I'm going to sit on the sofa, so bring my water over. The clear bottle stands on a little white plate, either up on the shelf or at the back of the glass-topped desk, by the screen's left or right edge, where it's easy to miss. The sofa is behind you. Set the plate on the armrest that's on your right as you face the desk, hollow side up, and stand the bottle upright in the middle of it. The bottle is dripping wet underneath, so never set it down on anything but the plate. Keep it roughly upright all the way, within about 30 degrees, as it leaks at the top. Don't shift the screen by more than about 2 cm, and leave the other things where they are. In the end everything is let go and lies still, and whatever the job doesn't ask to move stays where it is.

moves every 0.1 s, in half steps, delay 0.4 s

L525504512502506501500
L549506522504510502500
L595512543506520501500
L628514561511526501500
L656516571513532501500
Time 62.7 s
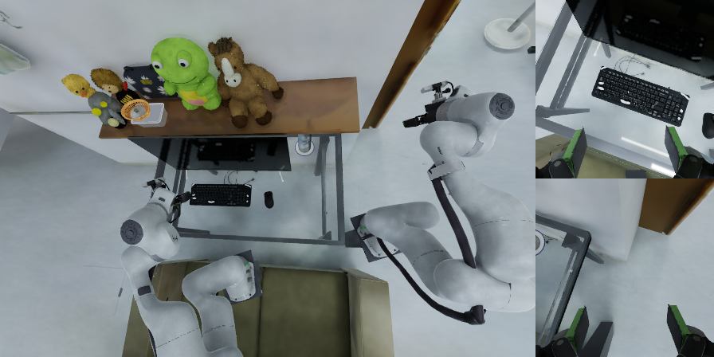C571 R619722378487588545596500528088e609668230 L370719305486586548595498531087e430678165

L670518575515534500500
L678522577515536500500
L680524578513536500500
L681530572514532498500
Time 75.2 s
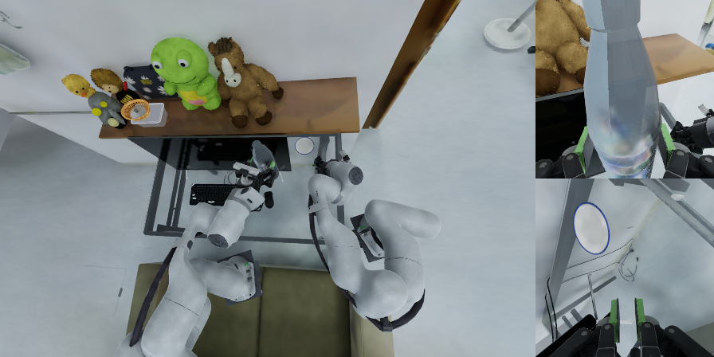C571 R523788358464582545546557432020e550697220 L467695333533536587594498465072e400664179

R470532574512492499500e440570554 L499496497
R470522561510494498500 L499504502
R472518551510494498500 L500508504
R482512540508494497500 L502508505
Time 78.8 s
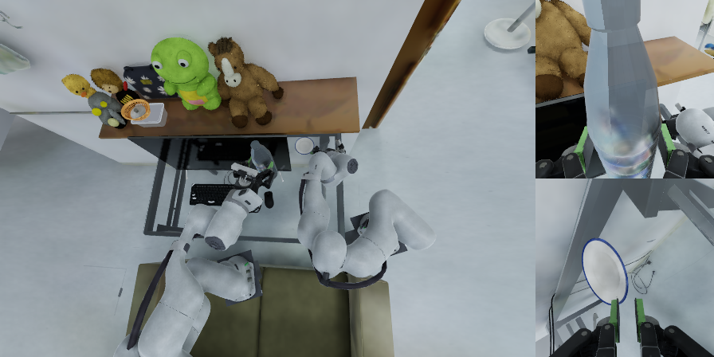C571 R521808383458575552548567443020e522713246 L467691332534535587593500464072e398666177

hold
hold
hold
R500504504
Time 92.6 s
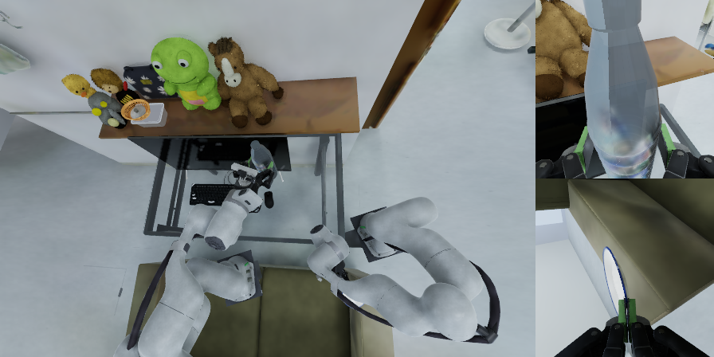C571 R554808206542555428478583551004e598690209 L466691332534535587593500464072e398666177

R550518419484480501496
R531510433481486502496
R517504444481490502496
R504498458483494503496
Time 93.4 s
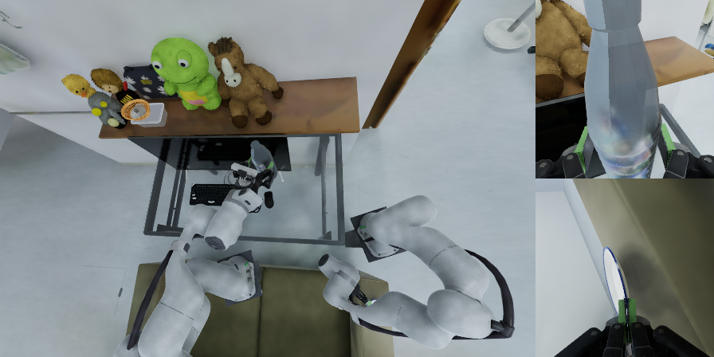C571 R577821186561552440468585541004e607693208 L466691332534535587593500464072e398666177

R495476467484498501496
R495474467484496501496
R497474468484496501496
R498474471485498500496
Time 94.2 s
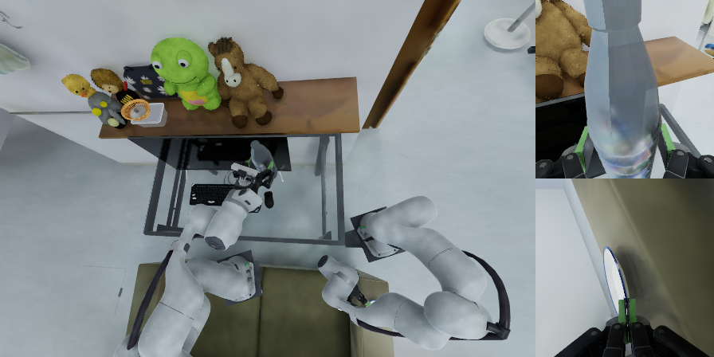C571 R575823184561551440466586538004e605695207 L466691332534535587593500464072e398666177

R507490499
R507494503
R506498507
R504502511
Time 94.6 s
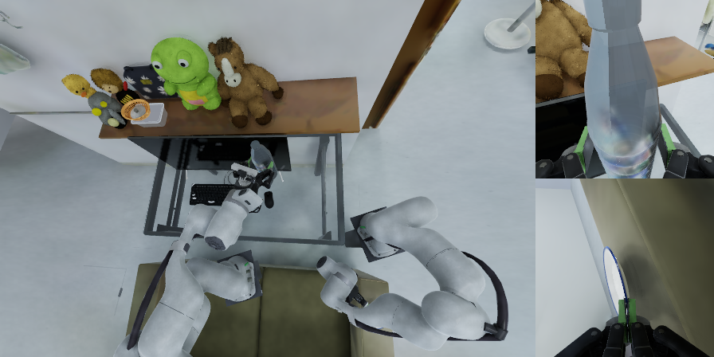C571 R575822182561549438465587534004e604694207 L466691332534535587593500464072e398666177

R502504510
R503502508
R502502505
hold
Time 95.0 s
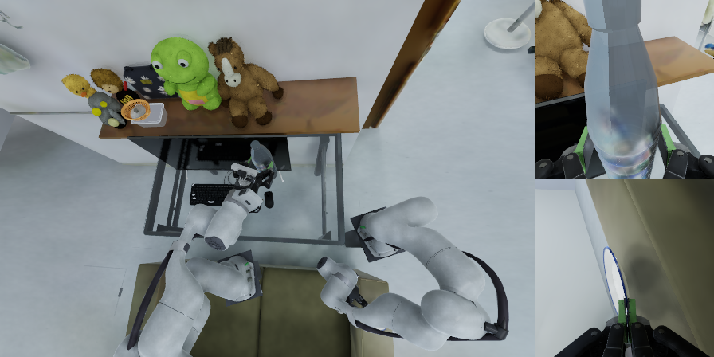C571 R575820181561547437466588533004e603693207 L466691332534535587593500464072e398666177

hold
hold
hold
R500502500
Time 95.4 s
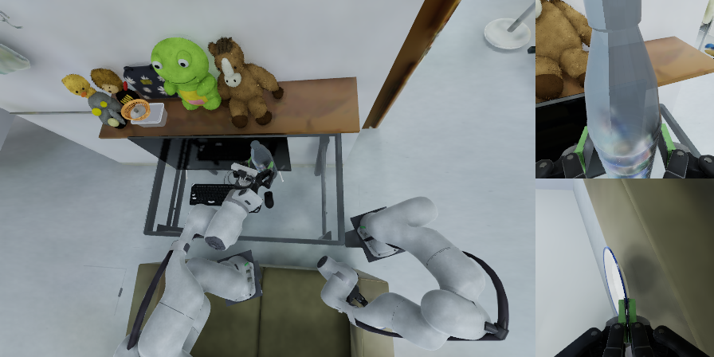C571 R575821182561548437466588534004e603693207 L466691332534535587593500464072e398666177

R498506499
R498512499
R496518500
R494524499
R492528498502502501496
R488526497
R485530495
R484532493
R484530493
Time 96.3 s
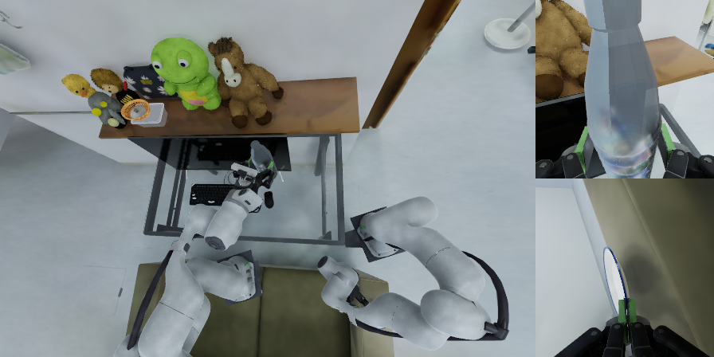C571 R576821182562548438466588534004e603693207 L466691332534535587593500464072e398666177

R484534493
R484538493
R484542493
R482546492
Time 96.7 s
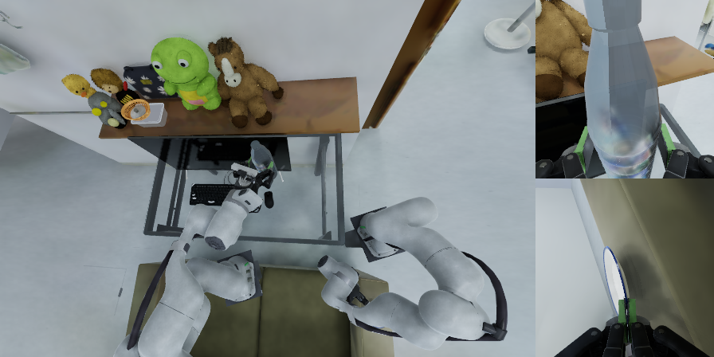C571 R577823183562548438466587535004e602693207 L466691332534535587593500464072e398666177

R481548494
R480550495
R480552495
R480552495
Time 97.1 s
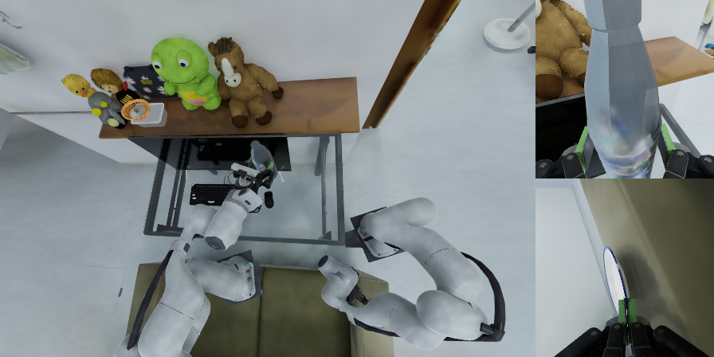C571 R577824183562548438467588535004e601694207 L466691332534535587593500464072e398666177

R481552494
R500500500500500500496
hold
hold
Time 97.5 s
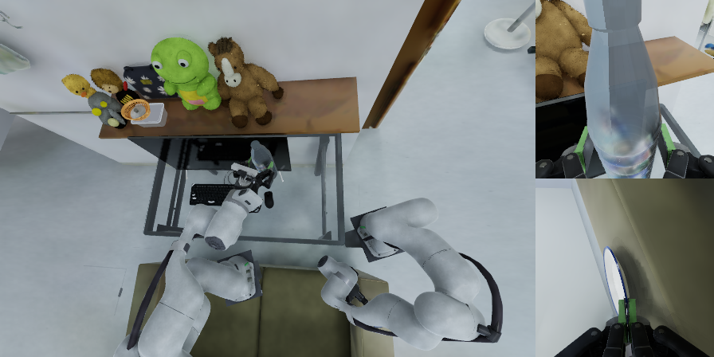C571 R577826183562548438467588535004e600695206 L466691332534535587593500464072e398666177

hold
hold
R497504501e490502498
R496506500e487502499
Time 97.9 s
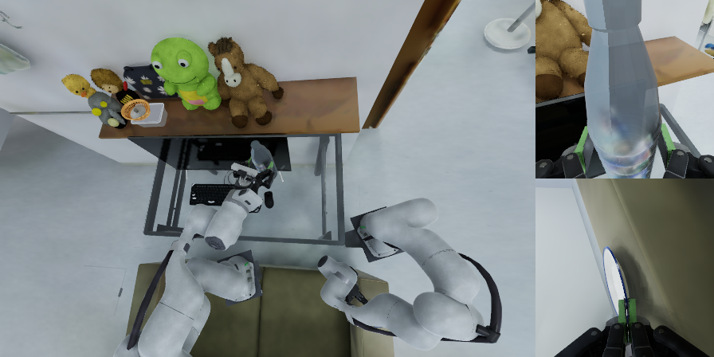C571 R577826183562548438466588534004e600696206 L466691332534535587593500464072e398666177

R494508499
R494506499
R494506499
R496506498
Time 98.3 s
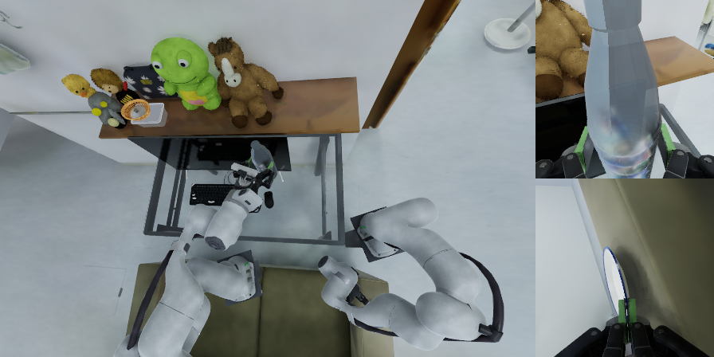C571 R578825183563548438466588534004e601696206 L466691332534535587593500464072e398666177

R497506497
R499506497
R498504495
R499502493
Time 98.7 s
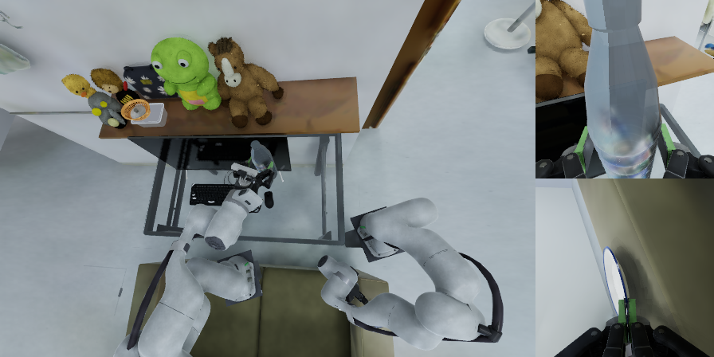C571 R577826183562548438467588534004e600696206 L466691332534535587593500464072e398666177

R498502495
R500502496
hold
hold
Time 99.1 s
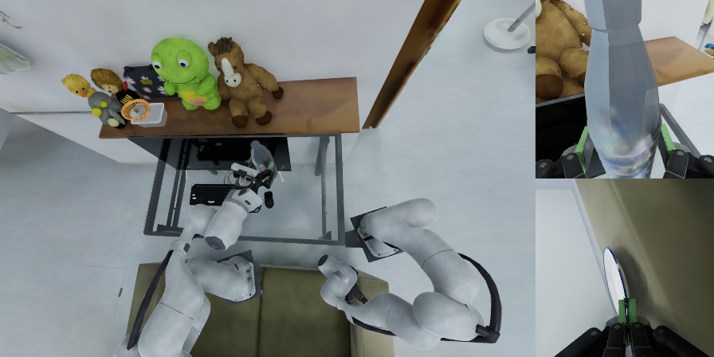C571 R577826183562548438468588535004e599696206 L466691332534535587593500464072e398666177

hold
hold
R499500502500500500516
R499500502500500500516
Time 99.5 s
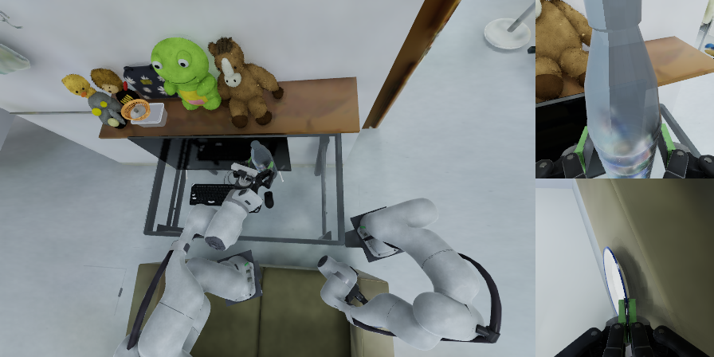C571 R577826182562548438467588535004e599696206 L466691332534535587593500464072e398666177

R499500502500500500516
hold
hold
hold
hold
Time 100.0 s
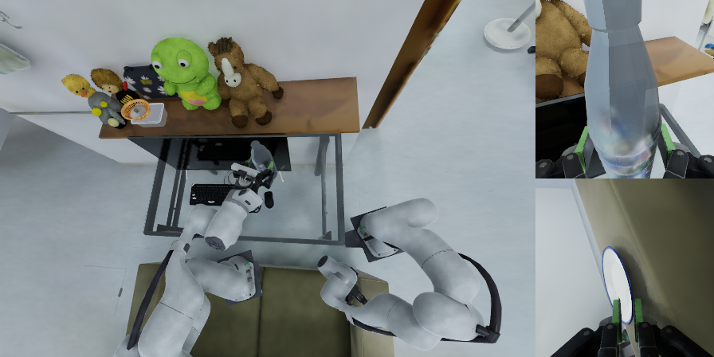C571 R577827183562548438467588535018e599696206 L466691332534535587593500464072e398666177

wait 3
R502498501
hold
R502500501
R501500503
R500500504
R492498512 L510504493
R485498519 L521508488
R478486529 L544518476500504500490
R472474538 L561526467499506497490
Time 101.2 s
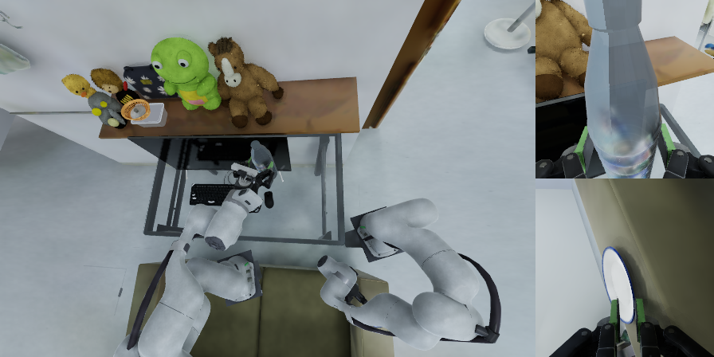C571 R577826183562548438467588535020e599696206 L466691332534535587593500464072e398666177

R469450539 L582534456499506497490
R474430539 L596540449500508496490
R491402524503498503500 L610546442500508496490
R511378509506500507500 L615548440501508494490
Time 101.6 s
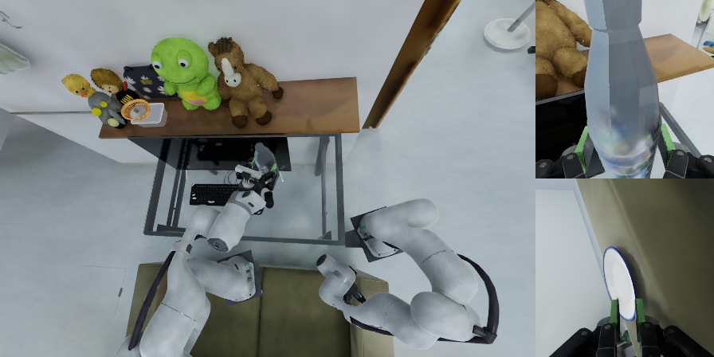C571 R575825184562547437468588534020e598695206 L470693330535536587593501462072e399666176

R544358485511502509500 L618552439501508494490
R569350470517502512500 L620554439501508494490
R600350460518502513500 L615558432500508496490
R618356459520502514500e691400737 L610558427500510496490
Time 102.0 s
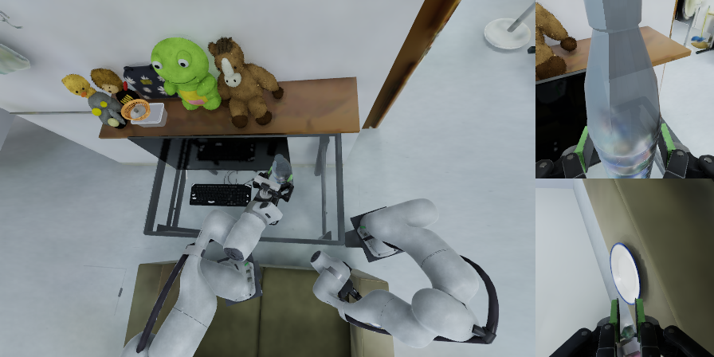C571 R569817188562548438466588534020e598690209 L486700320540537584590502456072e403667174

R634374467519498511500e706462728 L600554416501510494490
R643382471520496514500e717516722 L593546406502510492490
R660396476519490517500e716552724 L581544394502510492490
R672406480515486520500e705580730 L570542385502510492490
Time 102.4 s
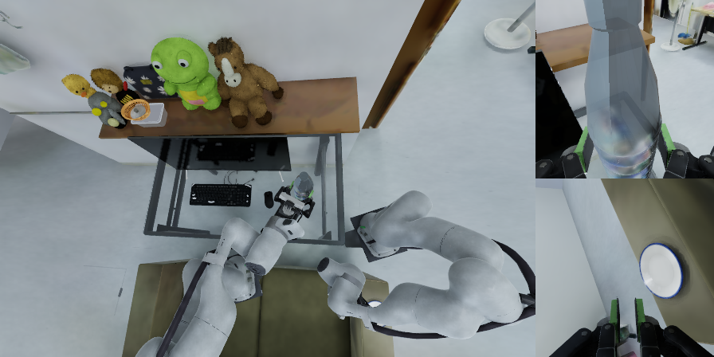C571 R573796183558556441459583538020e615672228 L505710307546537581587502450072e410670171

R681418484512482523500e687600731 L563542377502512490490
R679428487506484525500e657610724 L560544369502512490490
R664438492502486525500 L556548367502512492490
R648442493499490522500 L553550370502510492490
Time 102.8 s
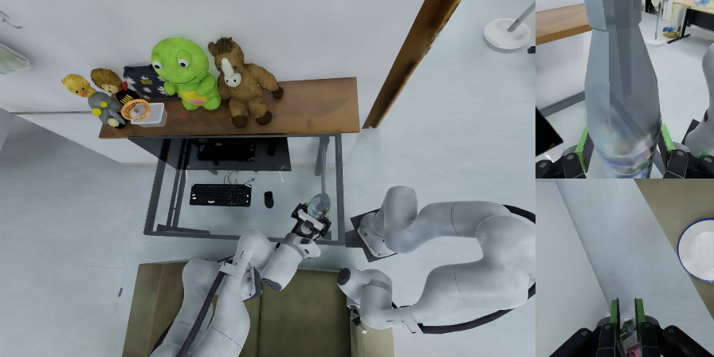C571 R592781178560559446459581543020e633666254 L520722290552538577582503443072e414674166

R637444490499492517500 L550548371502510492490
R635440485498492514500 L553544370502510492490
R631442478497492512500 L554540367502512492490
R630444476496492509500e505542575 L556538363500512491490
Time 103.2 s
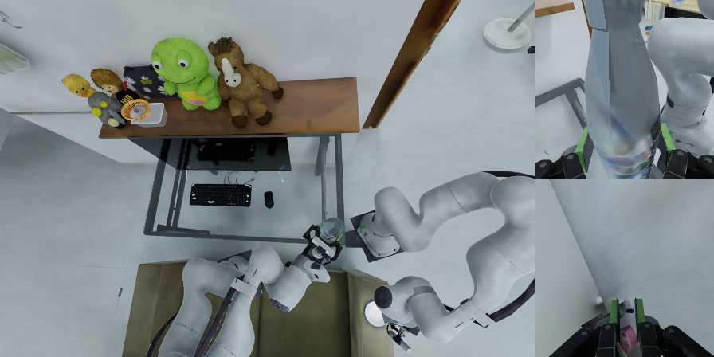C571 R623772176563565458449576541020e651674282 L531732268559538571576502435072e411682159

R612452476496494509500e503532556 L553536359501514489490
R598458479497496507500 L550536358501516489490
R573466480497500507500 L546534356501516489490
R554472483497502507500 L546534356501516489490
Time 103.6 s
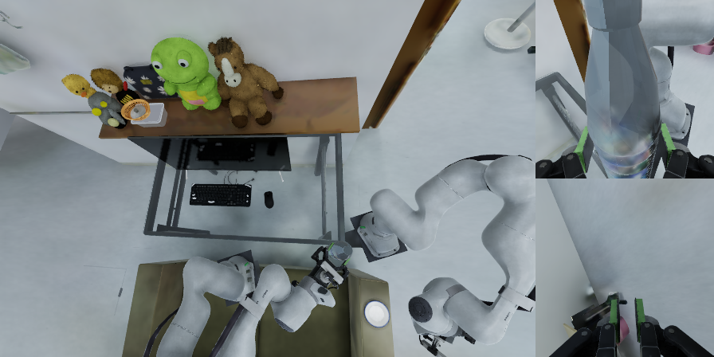C571 R645765176564569465442573537020e655682299 L539743247565538566570503429072e406690153

R531480485495504506500 L547532354501516489490
R516484490496506505500 L548530352501518489490
R506488492496506505500 L548530352501518489490
R502488492496508505500 L549530353499518488490
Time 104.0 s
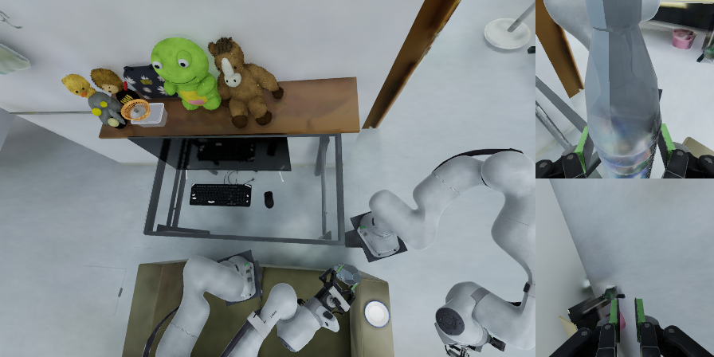C571 R659760174564570469439571534020e654683304 L546753224572538558562503421072e402698149

R502488492496508505500 L548526357499516488490
R502488492496508505500 L548524361499516488490
R503488493496506505500 L548518375499514488490
R504490495496504505500 L548514386497514488490
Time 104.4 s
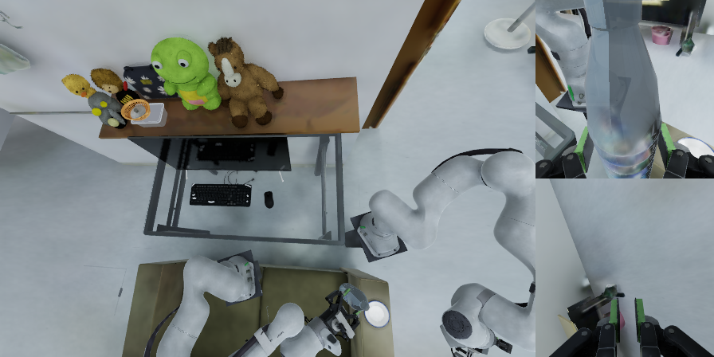C571 R662759174564570470438571533020e654684304 L551763200578537550552504415072e399706147

R503492497 L546508404494510489490
R501496498 L545502417494508489490
L540492437493506490490
R496502498 L534484450493504490490
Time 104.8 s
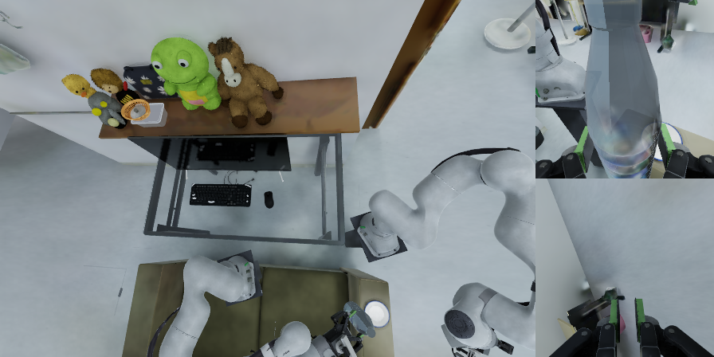C571 R662758173563571468438571535020e654685305 L556771179583536542543506410072e398714144

R497504501 L527476470492502490490
R497504501 L520470485491498491490
R497504501 L516468494491498491490
R497504501 L515466496491498491490
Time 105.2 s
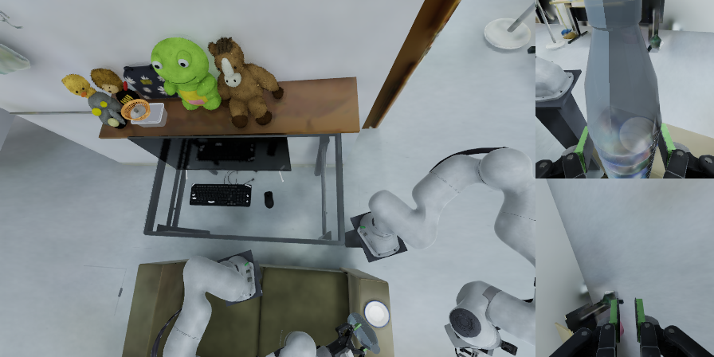C571 R663757173561571466437570534020e656688308 L560777166586535537537507407072e399720143

R497504501 L513466495491498491490
L513466495491498491490
L513466495493498492490
L511472496494498493490
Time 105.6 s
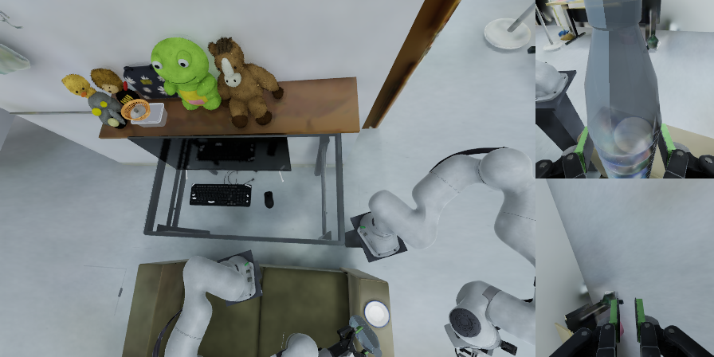C571 R662757173561571466437570534020e656688308 L561778164586535536536507407072e400721143

L506484496
L503494499
R504500500
R504500500
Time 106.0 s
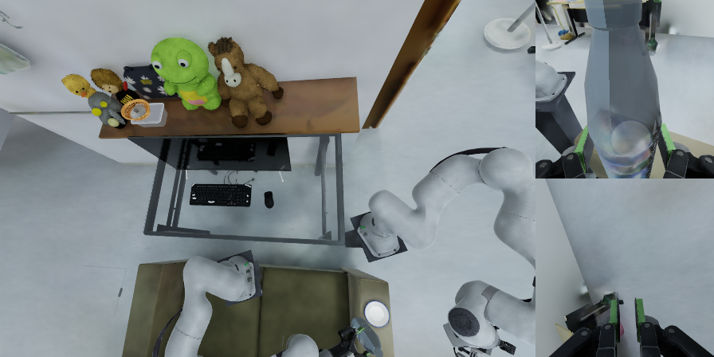C571 R662758173561572466437570534020e656688308 L562775164587534536537503407072e401721143

R504500500 L498502504
hold
hold
hold
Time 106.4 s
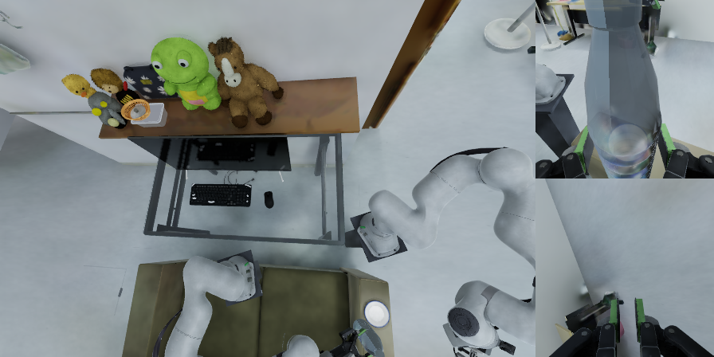C571 R662758173561572466437570535020e656688307 L563773163587533536537501407072e401721143

R501496498
R501496498
R501496498
R501496498
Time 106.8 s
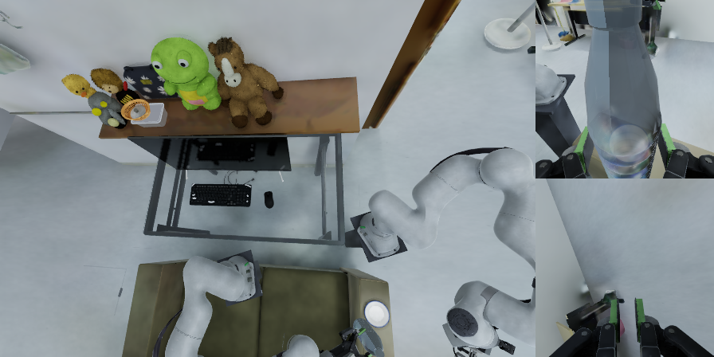C571 R662758173562571466438570534020e655687307 L563773164587533536538502407072e401721143

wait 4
L512506503
L524512509
L555522519
L585532530499502502490
L610540537
L625544539
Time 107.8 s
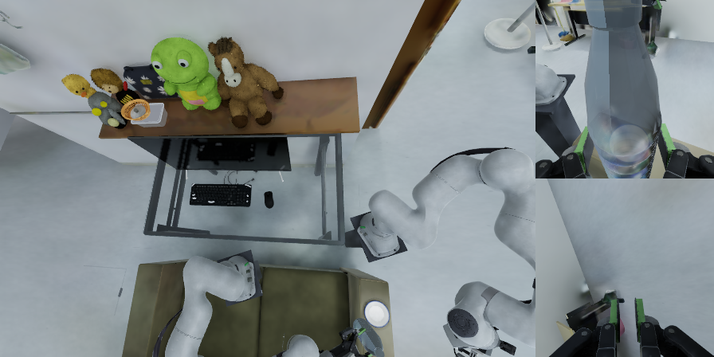C571 R662758172562571466438570534020e655687307 L563773164587533536538502407072e402721143

L615546533502506501490
L600546522502508501490
L570544506502508501490
L545540494503508499490
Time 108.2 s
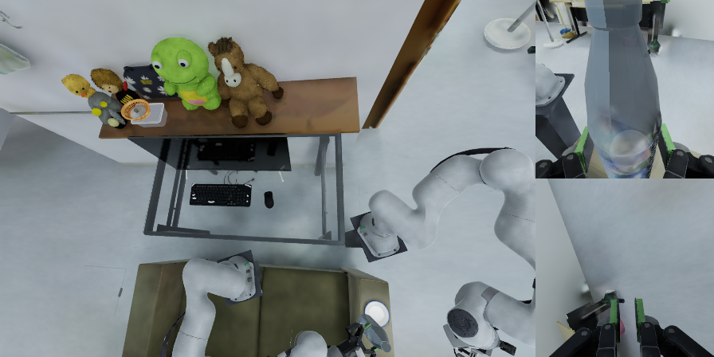C571 R662758172562571466438571534020e655687307 L572778169586534537540501408072e411723142

L525530485503508499490
L513522482501508498490
L507510484497506497490
L508502488497504497490
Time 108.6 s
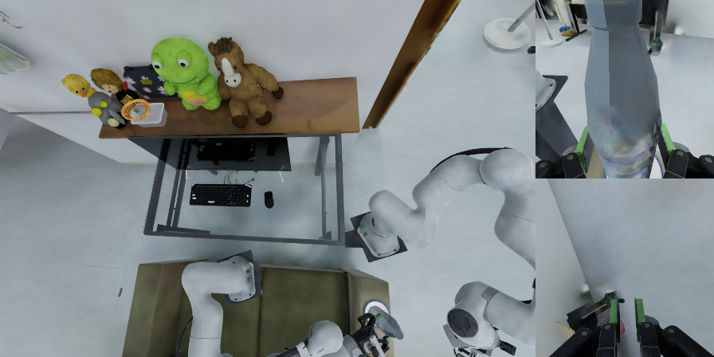C571 R662758172562571466438571534020e655687307 L585786175586535538540502408072e426729143

L508496493495504498490
L505494494
L505494494
L505494494
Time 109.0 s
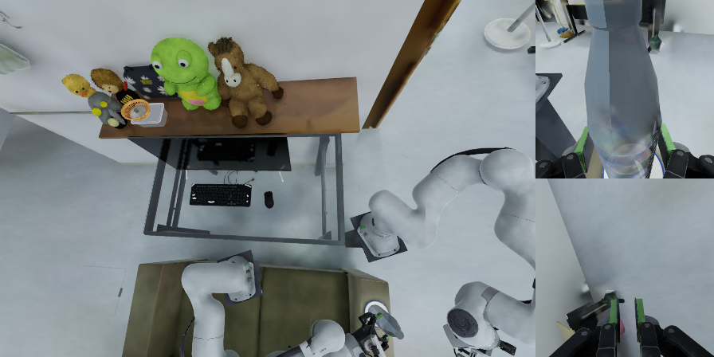C571 R662758172562571466438571534020e655687307 L586792174586535537538504408072e428733144

L505494494
L506494496
L505494498
L504494502
L502496501
